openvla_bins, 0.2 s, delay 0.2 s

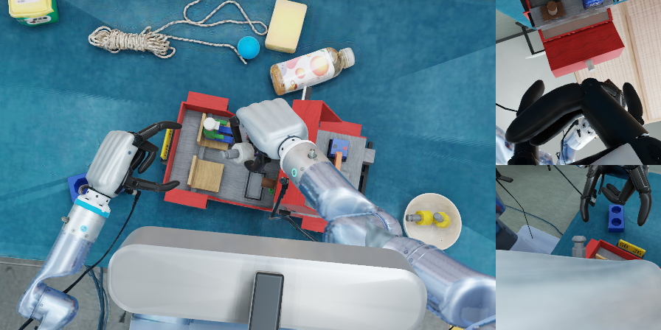R -6 -20 844, -63 49 60, -38 -87 31, 29, tips -31 98 112, -51 120 134, -53 87 95, -55 85 65, -70 83 53. L -125 -11 878, 99 4 16, 6 -99 -14, 87, tips 29 83 134, 43 155 140, 38 76 82, 48 74 63, 62 70 51. Camera 1112, 0 -17 -99

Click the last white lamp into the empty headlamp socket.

140 125 120 125 133 133 0 128 128 128 128 128 128 128 128 128 128 128 128 128 128 128 122 124 136 119 122 132 248 128 128 128 128 128 128 128 128 128 128 128 128 128 128 128
